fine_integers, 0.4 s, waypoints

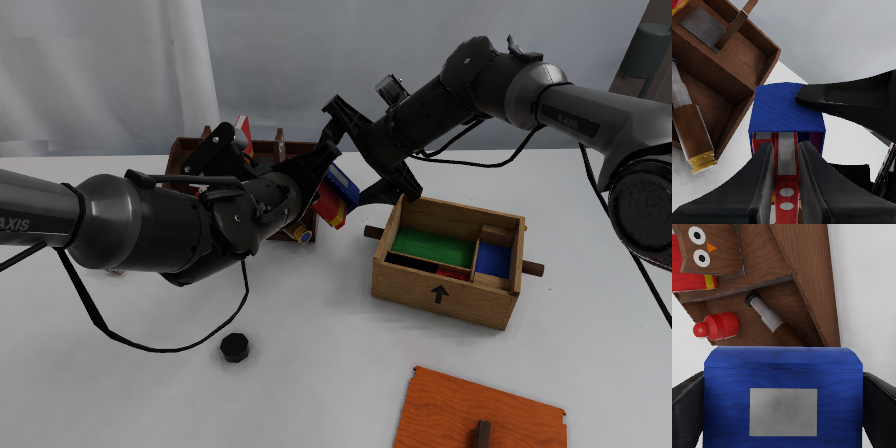R 514 -5 119, 23 66 -71, -22 -68 -70, 81. L 460 40 146, 86 -25 -43, 12 -73 67, 14. Camera 16 -10 485, 74 1 -67, 1 -100 -1
51431,-527,11900,-23386,3818,-1687,8072,45996,4005,14568,21795,6240,12032,1385

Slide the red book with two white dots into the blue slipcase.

51432,-537,11883,-23392,3814,-1678,3952,46600,4035,14543,21724,6248,12120,0
